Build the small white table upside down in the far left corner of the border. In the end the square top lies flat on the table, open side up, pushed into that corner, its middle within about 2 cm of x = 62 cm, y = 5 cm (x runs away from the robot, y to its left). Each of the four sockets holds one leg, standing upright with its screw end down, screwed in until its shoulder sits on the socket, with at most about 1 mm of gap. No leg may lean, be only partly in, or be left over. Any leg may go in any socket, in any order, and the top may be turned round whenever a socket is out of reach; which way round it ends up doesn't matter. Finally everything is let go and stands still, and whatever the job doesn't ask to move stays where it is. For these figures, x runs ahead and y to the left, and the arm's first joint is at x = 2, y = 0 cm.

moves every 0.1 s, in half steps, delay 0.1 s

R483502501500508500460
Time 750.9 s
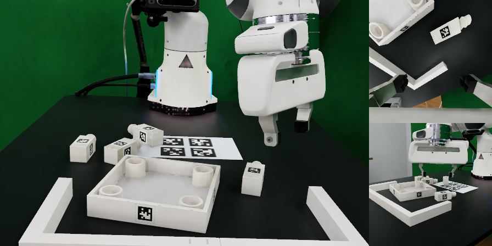C516 R542541392510599488562503578080e511411476

R468506502501516502460
R447508504503522503461
R441506504503526503480
R437506505501528502492
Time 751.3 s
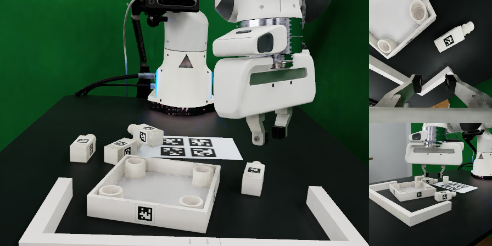C516 R533543393508599489572502569030e510411476

R438506506501526502500
R438508506503526500500
R437506505504528502500
R438508503504528502500
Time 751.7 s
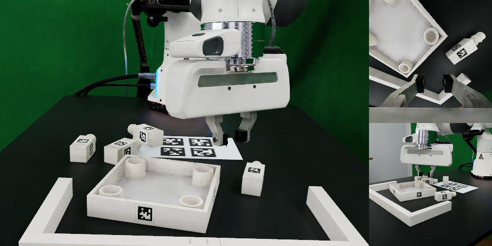C516 R520545394505599490585502553026e508411476

R440508505504526502500
R440510505503526500500
R437510505503528500500
R437510505504528502500
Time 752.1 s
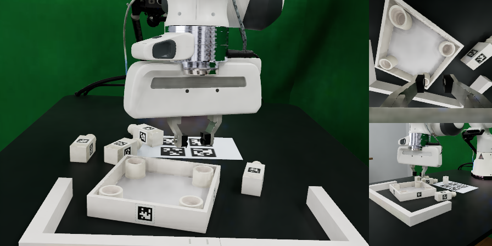C516 R506546395502600492594501534026e506411475

R440510505506526501500
R440508502504526499500
R439508501504526499500
R464506500503516500500
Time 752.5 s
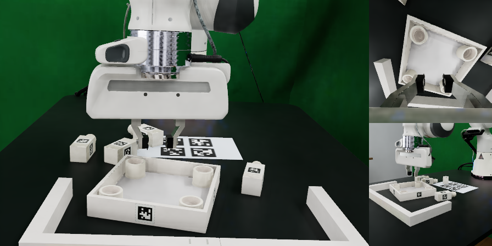C516 R493548396500600495599500514026e503412474

R473506499503514500500
R472504500503516500500
R458506503503516500500
R476502499502508499500
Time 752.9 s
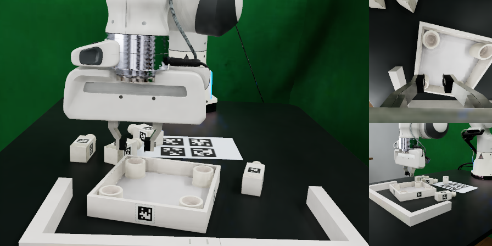C516 R485550396499600497600501502026e502413473

R486502499502508499500
R486502499502512499500
R480504501503514500500
R484504500503510500500
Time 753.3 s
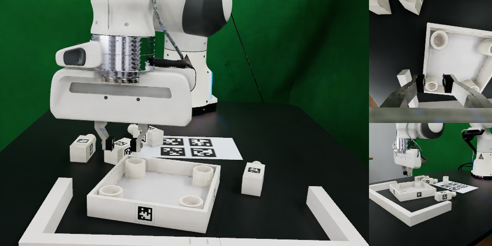C516 R481550397500600498600500494026e500414472

R489502499500508500500
R489502499500510500500
R487502500503512500500
R487502500503512500500
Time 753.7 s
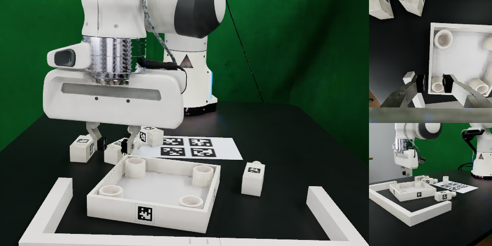C516 R478551397500600499599500486026e500415471

R495500497502506499500
hold
hold
hold
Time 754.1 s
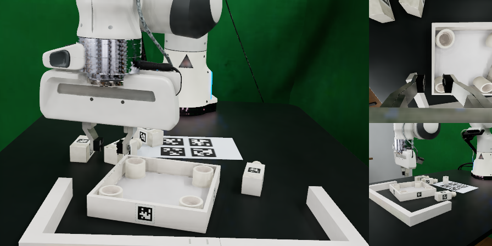C516 R477551397500600501598500483026e500415471

hold
R500512500
R500524503
R500534503
R501536502
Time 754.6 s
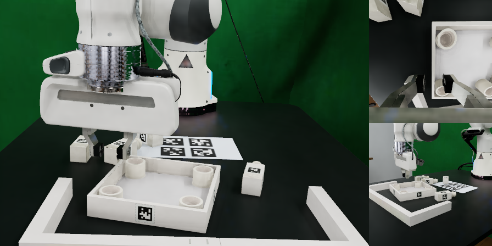C516 R477554397500600501598500483026e500417469

R502534499
R500532497
R499520498
R499514498
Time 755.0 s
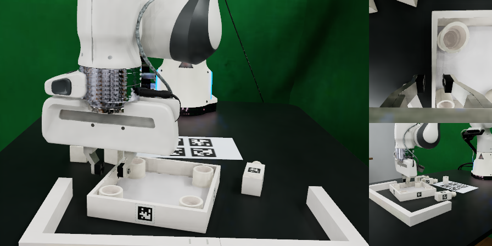C516 R477561398500600501598500483026e499421465

R500514500
R502514499
R502512499
R500506497
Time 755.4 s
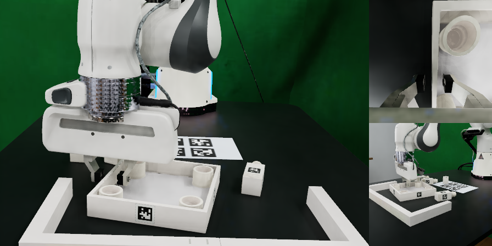C516 R477564398500600501598500483026e498423463

R499502498498502501474
R499502498498502501474
R500500500500500500488
R501500502500500500495
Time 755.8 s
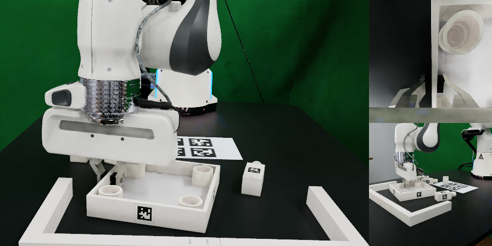C516 R477565397500600500598500482006e498423463

R501500502500500500495
R501500502500500500495
R501490502
R501480502
R500480500
R500488500
hold
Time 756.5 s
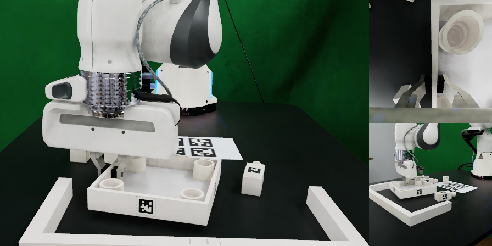C516 R477562397500600500598500482006e499422464

hold
hold
hold
hold
hold
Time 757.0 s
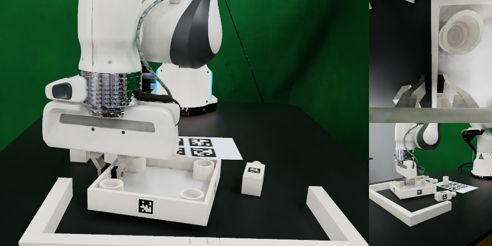C516 R477562398500600500598500482006e499422464

hold
R503500485500494500495
R508500468500490500495
R516504446500486500495
R518506437500482500495
R524506434502482499495
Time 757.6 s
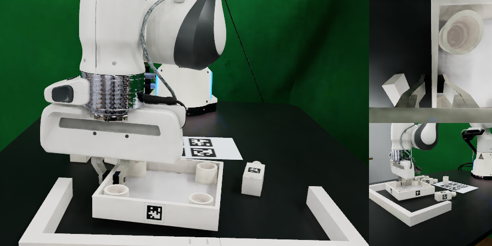C516 R479562390499600500600500491006e500424462

R524504437502482499495
R537504447502486499495
R550506460500488500495
R563506480500494500495
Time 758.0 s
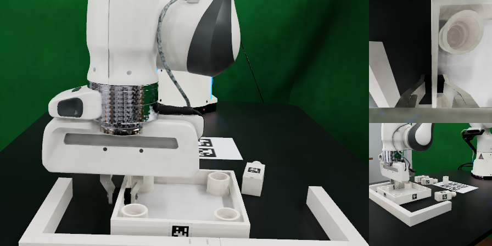C516 R486562378500600500600500503006e502429458

R566504493
R565504501
R561504502
R535504502
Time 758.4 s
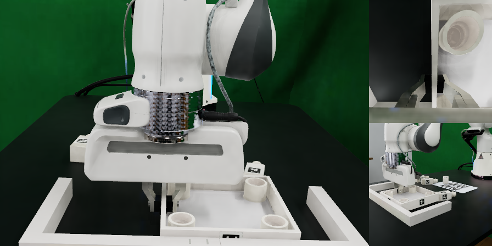C516 R500563376500600500600500504006e507430457

R528502503
R527502501
R530502502
R523502502
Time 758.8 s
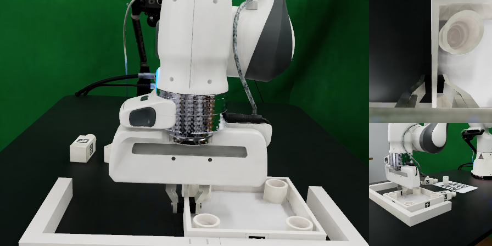C516 R507563376500600500600500504006e511430458

R511502501
R516506500
R520508499
R513508497
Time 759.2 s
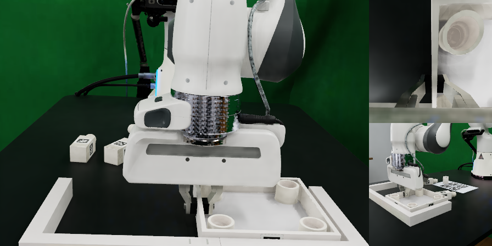C516 R511564377500600500600500504006e512430458

R509506495
R511502494
R511502494
R508502491
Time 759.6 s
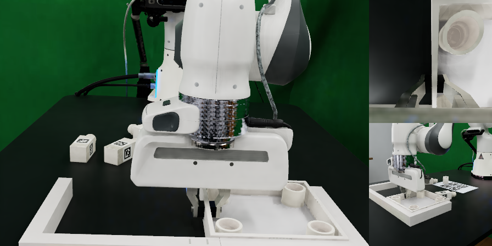C516 R513564376500600500600500504006e514431457

R505502493500500500519
R503502495500500500519
R502502499500500500513
R497504503
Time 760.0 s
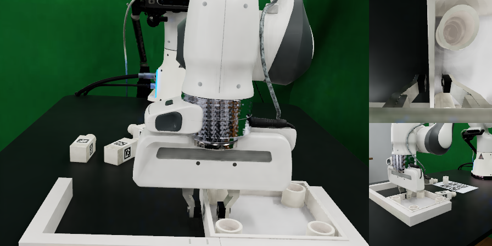C516 R514564376500600500600500504023e514431457

hold
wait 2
R495488507504500499500
R489472512510500500500
R477450519516500500500
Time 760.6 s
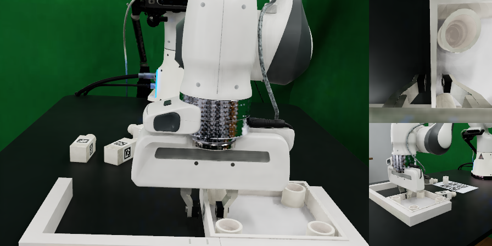C516 R513563376500600502600500504023e513430458

R472440523518502501500
R465448530518502501500
R462456536517502499500
R454468542516502500524
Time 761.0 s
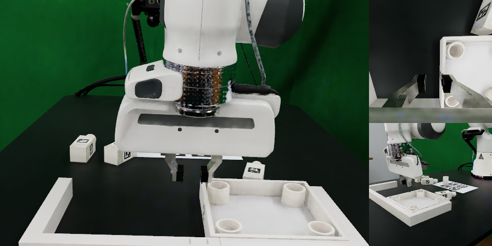C516 R506553381499599515600500503023e511424463

R453474543518502501524
R451484545518502501512
R451490542517500499500
R447496543516500500500
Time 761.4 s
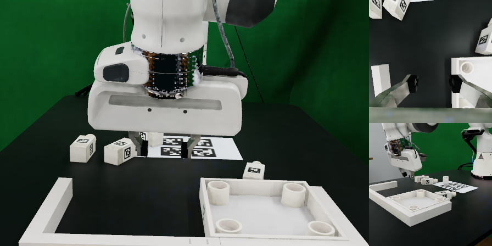C516 R496548390499596527600500501046e507420466

R448498544517502499500
R451500545517502499500
R450500543517502499500
R450500543518502501500
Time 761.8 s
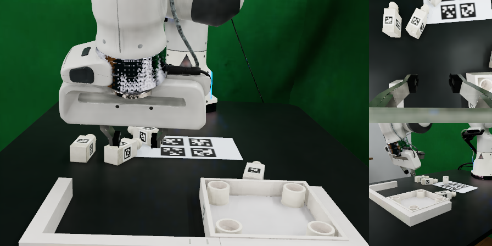C516 R485548399500592539600500500046e504419466

R450502543518502501500
R449502541517500499500
R449502541517500499500
R449500541517502499500
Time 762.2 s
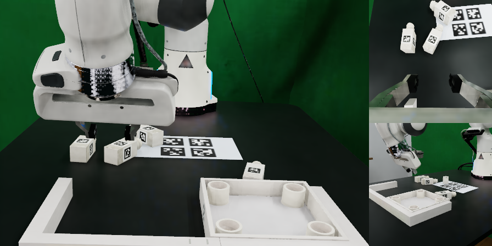C516 R474549409500586550600500499046e501420465

R450502540517502499500
R472500523510502500500
R477500519507500499500
R476498522510500500500
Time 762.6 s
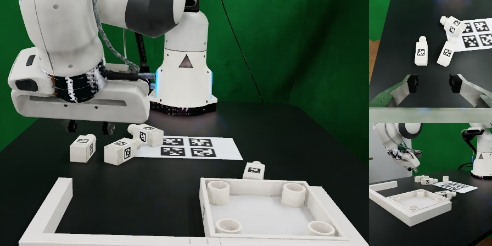C516 R465549416501581558600500497046e498421464

R466500528512502498500
R477502513506500498500
R488500510507500499500
R492500512508500501500
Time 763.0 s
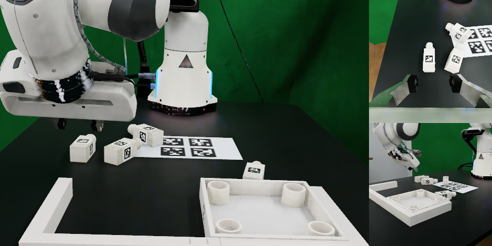C516 R460549420502578563600500497046e496422464

R484500513508502501500
R485500510507500499500
R489498509506500498500
R489500506507500499500
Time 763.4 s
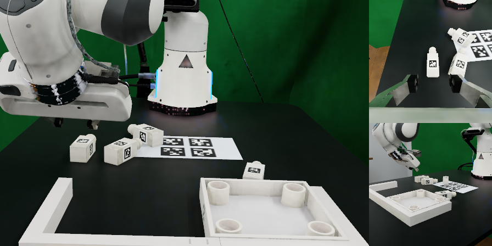C516 R458549423502574567600500496046e495424463

R489500509507502499500
R489500506507502499500
R495500504
hold
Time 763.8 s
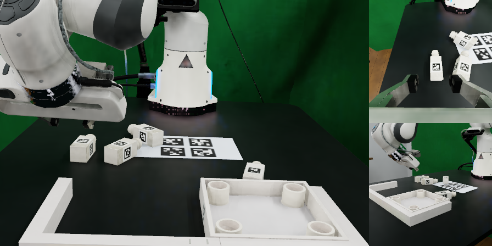C516 R456549424503571570600501495046e495425461

hold
hold
R505512506
R510526512
R515540519
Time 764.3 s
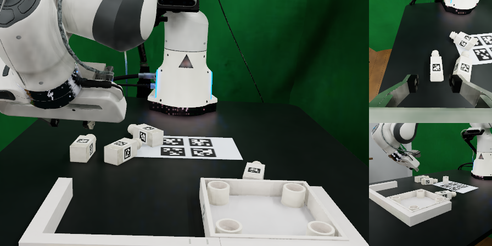C516 R456551425503571571600500496046e495426461

R515542519
R508538519
R502538519
R501534517
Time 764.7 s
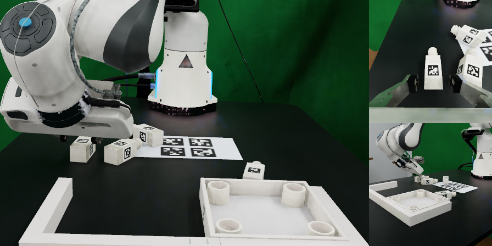C516 R458559429503571571600500496046e495428459

R501530514
R502518509
R502512506
R501506502500500500460
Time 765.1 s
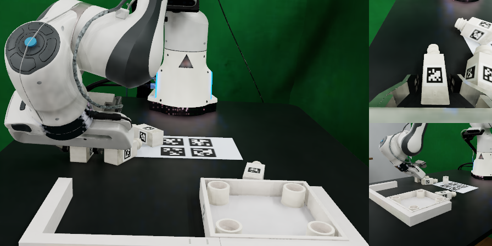C516 R458564432503571571600501496046e495431457

R503502500500500500460
R500502500500500500468
R500500500500500500471
R502480499500500500471
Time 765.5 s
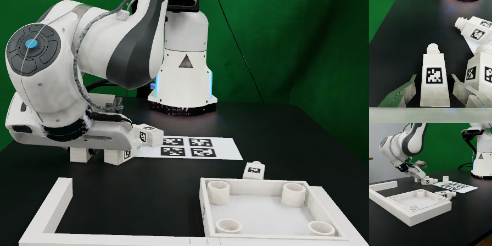C516 R458564432503570571600500496029e495430458

R502460499500500500471
R500434500
R500426503
R501458504
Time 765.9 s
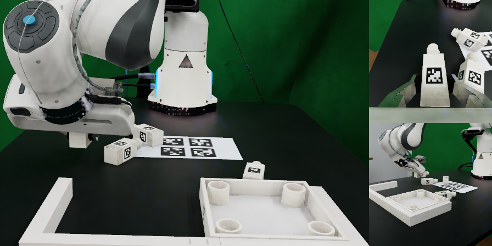C516 R458555432503571571600500496029e495426461

R503488503
R501508504
hold
hold
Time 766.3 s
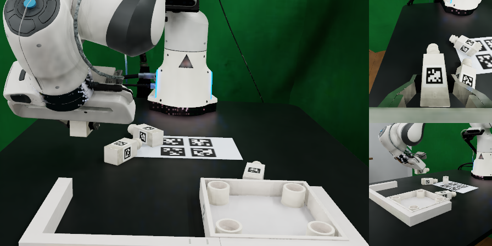C516 R459552432503570571600500496029e496423463

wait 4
R512498490492498499490
R526496479484494500490
R546494468479490499490
R554494464477490500490
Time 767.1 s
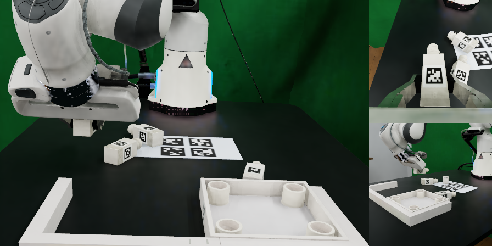C516 R462551429501576565600500499030e497420465

R555496460474490500490
R552494463473490499490
R552494463473490499490
R553494460475490497490
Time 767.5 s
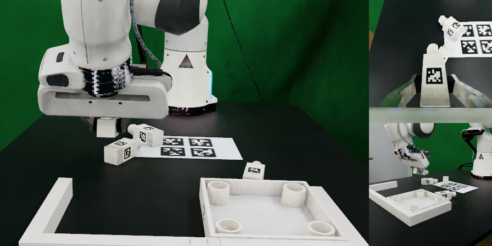C516 R473550420496586550600500507030e501416470

R554496459473490496490
R553496460473490496490
R552494463473490496490
R554492462475490494490
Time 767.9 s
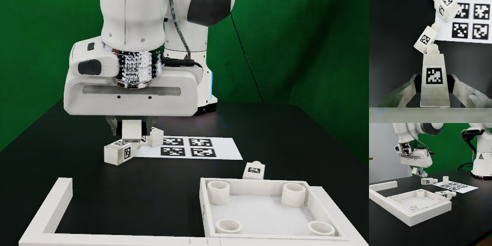C516 R484548411495595532599500515030e503412474

R554492459475488494490
R553494460475488494490
R553494460475490494490
R554494462474490493490
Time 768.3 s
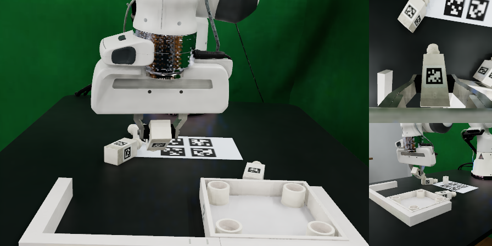C516 R496546402496599514597500523030e506411476

R553492460475490492490
R553494460475490492490
R553494457475490492490
R553496457475490492490
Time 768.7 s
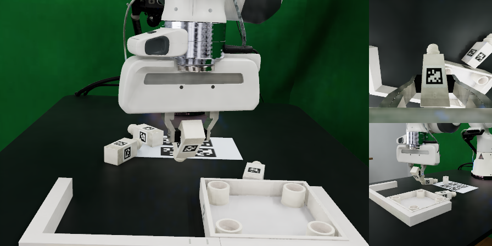C516 R508544394501600495595500531030e507411476

R553496460476488489490
R553494457476488489490
R552494456476490489490
R554496456476490489490
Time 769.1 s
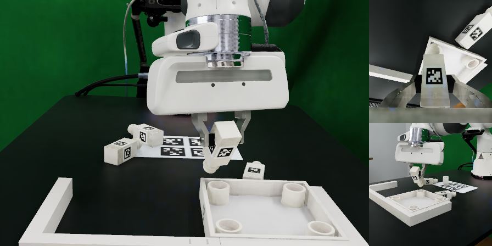C516 R519542385509597478592500539030e507413473

R554496456477490488490
R552496456477490488490
R553496454477488488490
R554498456476488486490
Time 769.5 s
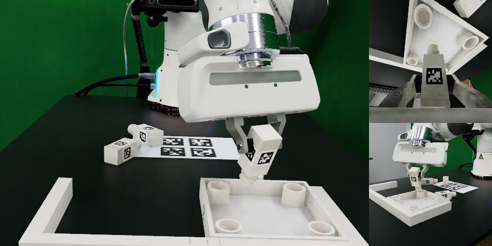C516 R531541376519591463589501546029e503417468

R530500473487494490490
R524502476488496492490
R531498475487494493490
R540502470484494490490
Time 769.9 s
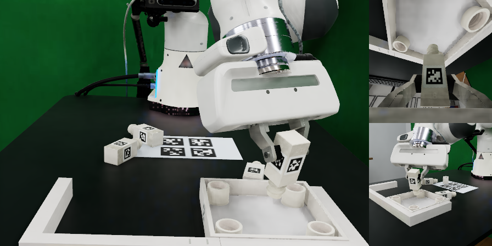C516 R538540371527585454586500551029e497423463

R516508482492496493490
R510502484492496493490
R516498485489494493490
R519504485489496493490
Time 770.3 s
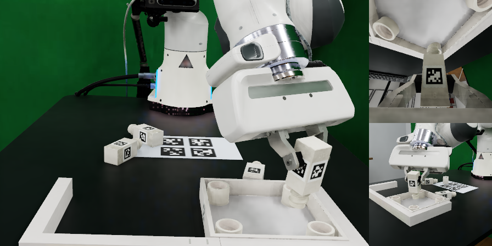C516 R543541367532580449584500554029e493429459

R510508487492498493490
R510500487492496493490
R510498487491496492490
R508504488489496493490
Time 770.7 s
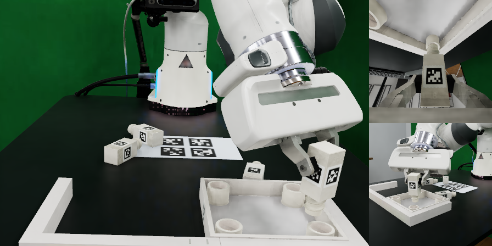C516 R546542365537575446583500556029e489434456

R511502488489496493490
R507500492493498495490
R499498496
R497498497
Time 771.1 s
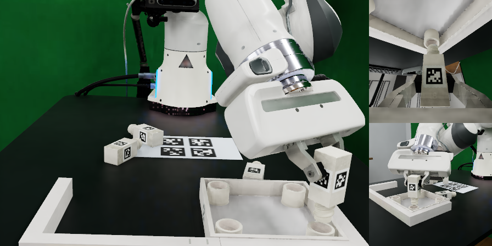C516 R547543364541571443581500558030e485439454

hold
hold
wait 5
R499506496500500500506
R499512496
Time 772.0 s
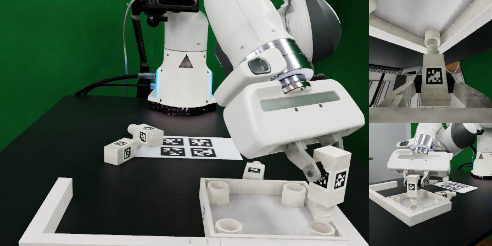C516 R547543363541571443581500558030e484439454

R499518496
R500518497
R502510499
R502510499
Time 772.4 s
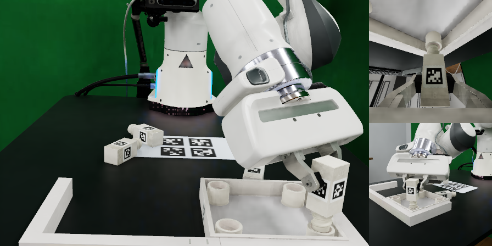C516 R547546363541571443581500558030e484442453

R500512500
R499512498
R499510498
R499510498
